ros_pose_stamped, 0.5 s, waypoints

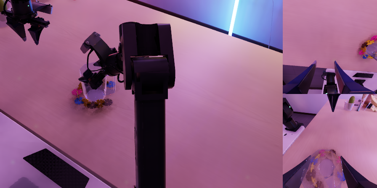R 280 129 92, -17 83 -53, 98 19 -1, 76. L 261 365 126, -2 0 -100, 15 -99 0, 45. Camera -268 -476 707, 60 45 -66, 60 -80 0
right_pose: {position: {x: 0.2799, y: 0.1288, z: 0.0919}, orientation: {x: -0.557, y: -0.674, z: -0.306, w: 0.376}}
right_gripper: {position: 0.0759}
left_pose: {position: {x: 0.2606, y: 0.3646, z: 0.1264}, orientation: {x: 0.997, y: 0.077, z: -0.010, w: 0.002}}
left_gripper: {position: 0.0447}

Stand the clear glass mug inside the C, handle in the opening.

right_pose: {position: {x: 0.2816, y: 0.1271, z: 0.0906}, orientation: {x: -0.563, y: -0.670, z: -0.306, w: 0.375}}
right_gripper: {position: 0.0878}
left_pose: {position: {x: 0.2599, y: 0.3651, z: 0.1270}, orientation: {x: 0.997, y: 0.074, z: -0.011, w: -0.004}}
left_gripper: {position: 0.0459}
